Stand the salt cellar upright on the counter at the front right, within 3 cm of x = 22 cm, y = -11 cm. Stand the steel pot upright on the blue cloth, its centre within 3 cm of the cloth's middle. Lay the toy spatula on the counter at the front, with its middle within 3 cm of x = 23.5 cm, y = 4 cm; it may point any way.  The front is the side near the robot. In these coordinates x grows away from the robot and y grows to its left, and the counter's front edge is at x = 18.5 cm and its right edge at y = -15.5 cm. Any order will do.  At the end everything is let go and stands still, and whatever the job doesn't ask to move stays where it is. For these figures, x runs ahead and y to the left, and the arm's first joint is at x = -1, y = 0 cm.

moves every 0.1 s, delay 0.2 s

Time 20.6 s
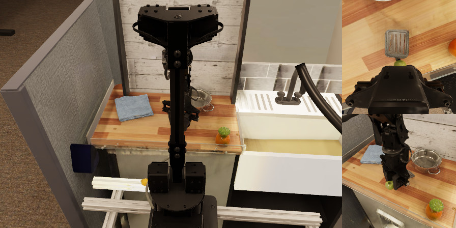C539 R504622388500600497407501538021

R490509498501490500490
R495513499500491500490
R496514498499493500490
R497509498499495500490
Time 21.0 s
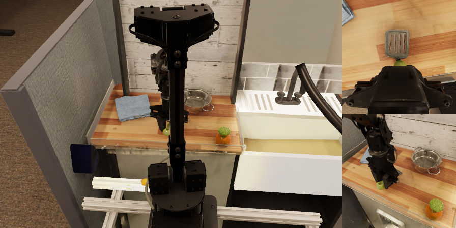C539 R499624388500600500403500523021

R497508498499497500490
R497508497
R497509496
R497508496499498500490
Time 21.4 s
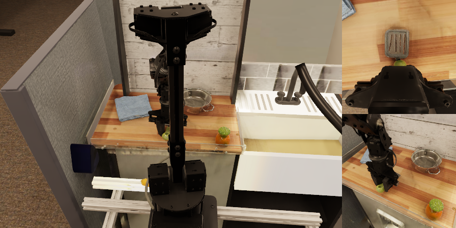C539 R498627387500600499402500519021

R500504499500499500490
R501500502501500500490
R501499502501500500519
R500499502501500500519
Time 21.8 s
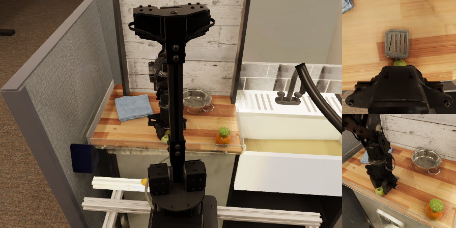C539 R498629387500600498402501518021

R500500502501500500514
hold
hold
hold
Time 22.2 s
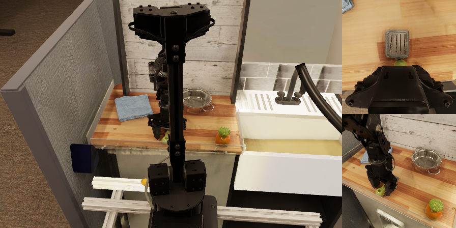C539 R498629387500600498402501518038

hold
hold
hold
hold
hold
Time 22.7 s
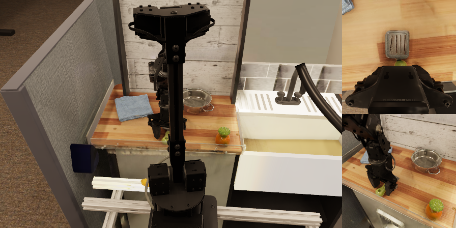C539 R498629387500600499402500518038

hold
R500485500500498500495
R501469502500496500495
R504469517501491501500
R508477531502488501500
R511483534501489500500
R508492520499494500500
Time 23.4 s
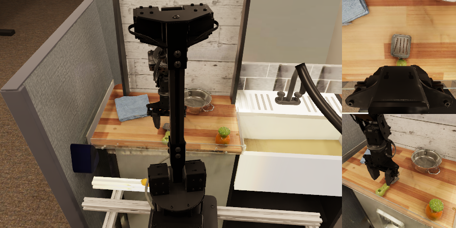C539 R498619393500600501400500504034

R507499520499494501500
R510501527498489500500
R512501533499489500500
R508502519499494501500
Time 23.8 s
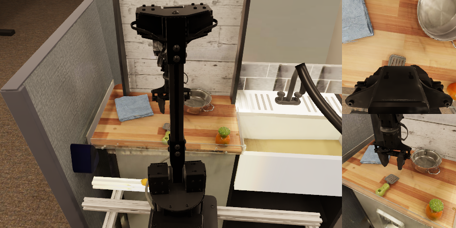C539 R502616404501600501401501489034

R507503515499494501500
R507502517499490500500
R507502519499491500500
R505503513498494501500
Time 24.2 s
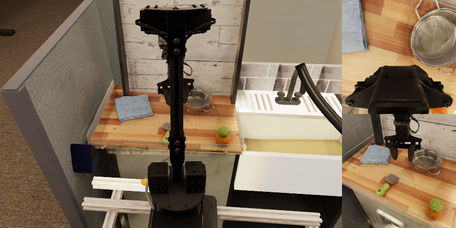C539 R504617412501600502403501475034

R505504509498493501500
R506503508499493500500
R506503506499494500500
R505503505498494501500
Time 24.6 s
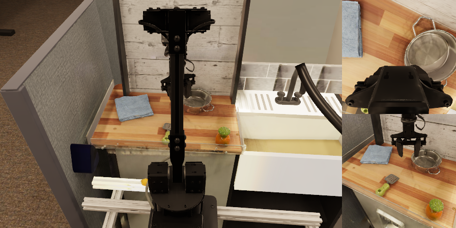C539 R506618417501600501407501464034

R504503505498495501500
R503502504
R500500500499499501500
R497499498499499501500
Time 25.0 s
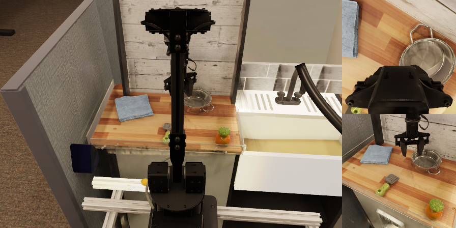C539 R507619419501600500410501457034

R497499498
R498499498
R498500499
hold
R499500498
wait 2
R498498499
R499499499
R499508499
R500516499
R500520498
R499523497
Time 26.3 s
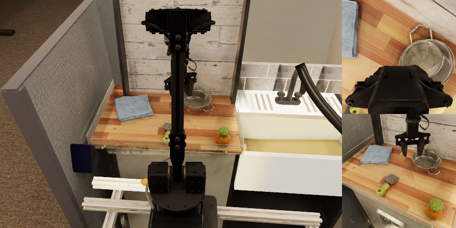C539 R507620419501600500410501457034

R499518498
R499513498
R498507498500500500465
R499504498500500500465
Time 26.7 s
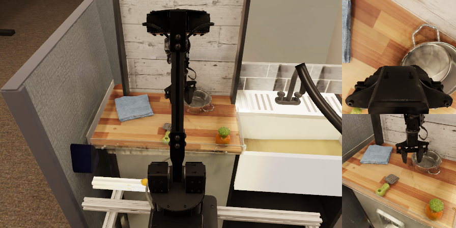C539 R507626419501600499410501456034

R499502499500500501480
R499502499499500501494
R499502499499500501494
R499502499499500500494
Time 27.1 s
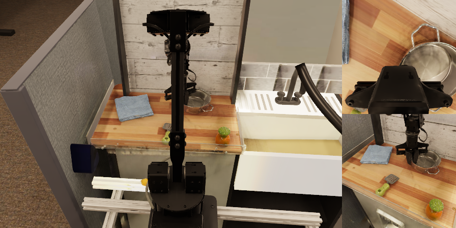C539 R507627419501600500410501456006

R499495499
R499488499
R500481500
R499476499
R499475502501500501495
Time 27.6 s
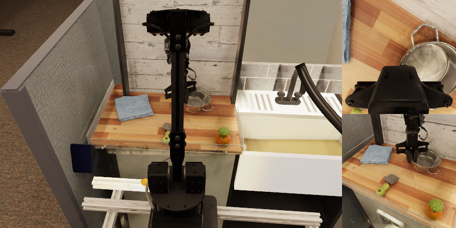C539 R507625418501600498410500457005

R499473507504500501495
R500485504
R499496500501500500495
hold
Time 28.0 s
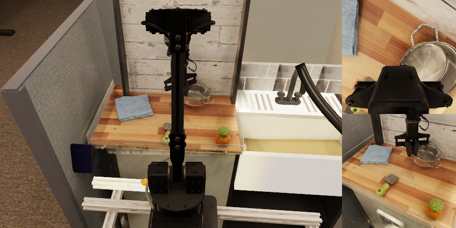C539 R507618419501600499410501456005

hold
R499498500
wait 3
R492499498501493500495
R483499496502485499495
R474499493502482498495
R466499493503481498495
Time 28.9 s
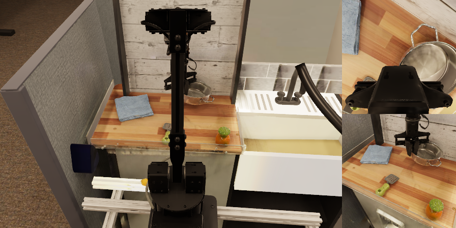C539 R506618417501600498413500450005

R463499493503479498495
R465499492503479498495
R466499492503480498495
R466499492503480497495
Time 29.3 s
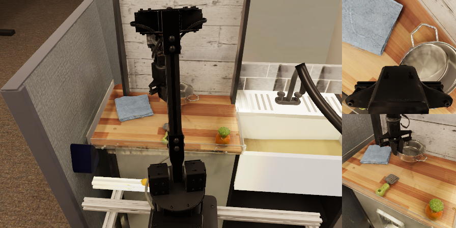C539 R493618414502600502429503430005

R465500492503480497495
R464501492503479498495
R465503492503479498495
R469505492503481498495
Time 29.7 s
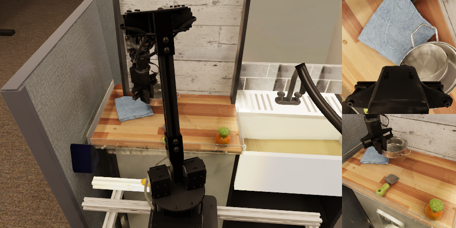C539 R480618411504600506450507414005

R479505494502487498495
R487510497501490498495
R492514499501490498495
R494514498501492498495
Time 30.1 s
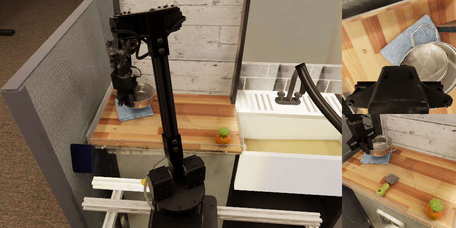C539 R471619410503599511466512407005

R496515495499495498495
R497512496499497499495
R498511496499497499495
R498510497499497499495
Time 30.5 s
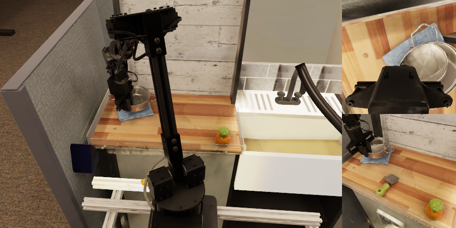C539 R470623409504599512473513405005

R498507498
R501502501500499499495
R502499504501500500495
R502499503501500500525
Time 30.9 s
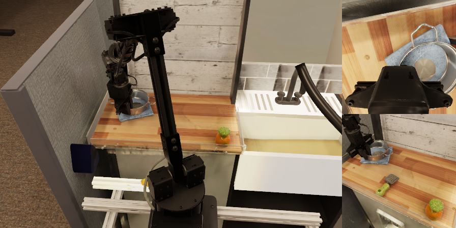C539 R469625408504599512474512404005

R502501501500500499525
R501501501500499499519
R501502500
hold
R501502501
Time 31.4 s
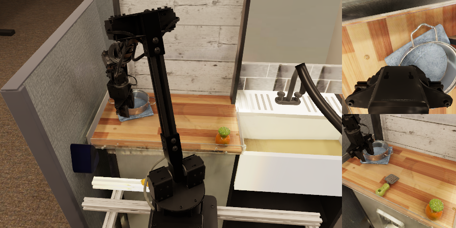C539 R469625408504599512474512404029

R501502501
R501502500
hold
R501502500
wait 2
R501502500
R502502500
hold
R501488501
R500476501
R500470501500500500520
R498468502501500501520
R498471502502500501512
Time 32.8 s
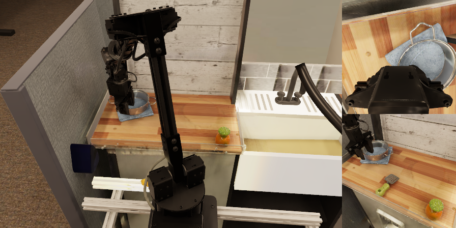C539 R470619409505599512475512404038

R498474503
R499487501
R500499500
R501503499
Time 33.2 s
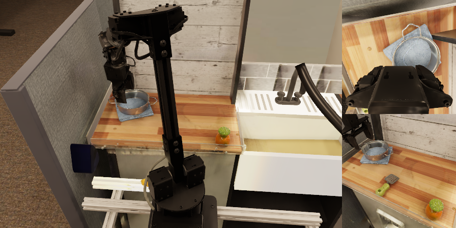C539 R469610409505599514475514404049

R500502498
R500501498
R500501499
R500501499
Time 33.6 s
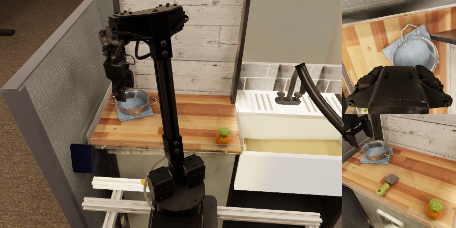C539 R469610409505599514475514404049

hold
R500502498
R501502499
R500501499
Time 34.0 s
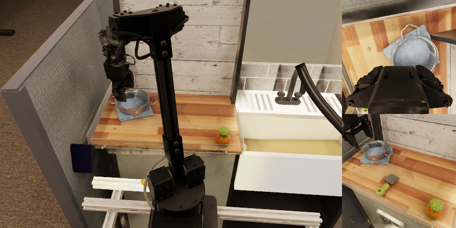C539 R469610409505599514475514404049

hold
hold
hold
hold
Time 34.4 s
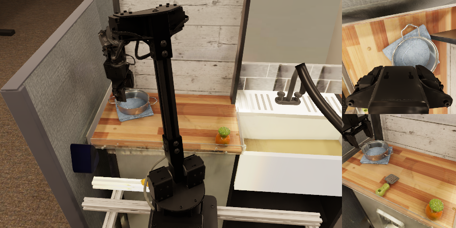C539 R469610409505599514475514404049

done
